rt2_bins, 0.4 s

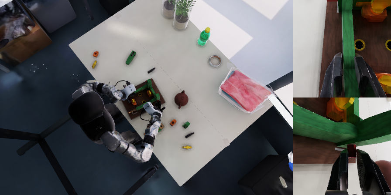R 337 -92 42, 63 57 -52, 70 -13 71, 12. L 261 54 36, 71 -9 -70, -14 -99 -2, 14. Camera 107 -282 1257, 15 21 -97, 79 -61 -1

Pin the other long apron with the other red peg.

0 129 130 128 128 128 128 255 128 126 128 128 127 130 255
